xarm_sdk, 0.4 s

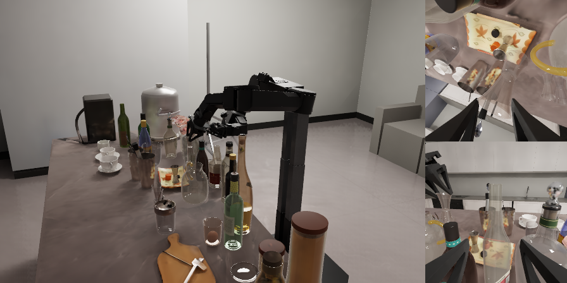R 333 -174 231, 98 13 12, 13 -99 -1, 63. L 498 4 273, 40 -34 -85, 3 93 -36, 40. Camera 1002 1680 887, -33 -88 -34, -94 35 0
right.set_servo_cartesian([333.3, -174.4, 230.7, -2.9, -83.1, -169.4])
right.set_gripper_position(531)
left.set_servo_cartesian([497.7, 4.4, 272.6, -157.3, 22.6, -172.5])
left.set_gripper_position(338)

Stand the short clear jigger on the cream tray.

right.set_servo_cartesian([333.3, -174.5, 230.6, -3.0, -83.1, -169.3])
right.set_gripper_position(541)
left.set_servo_cartesian([533.9, -47.0, 252.2, -156.8, 22.5, -183.1])
left.set_gripper_position(234)
